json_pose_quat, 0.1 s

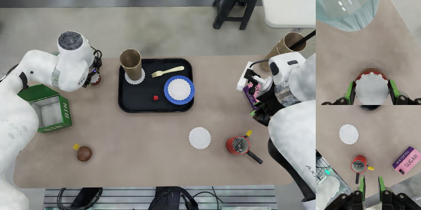R 446 -317 291, -1 1 -100, 86 -51 -1, 28. L 664 287 35, 7 14 -99, 86 -51 -1, 65. Camera 314 -17 875, 25 1 -97, -1 -100 -1
{"right": {"position": [0.446, -0.317, 0.291], "rotation": [0.005, -0.870, -0.493, 0.002], "gripper": 0.028}, "left": {"position": [0.664, 0.287, 0.035], "rotation": [0.045, -0.867, -0.492, -0.068], "gripper": 0.065}}

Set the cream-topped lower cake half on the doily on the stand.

{"left": {"position": [0.665, 0.287, 0.039], "rotation": [0.043, -0.867, -0.492, -0.069], "gripper": 0.064}}
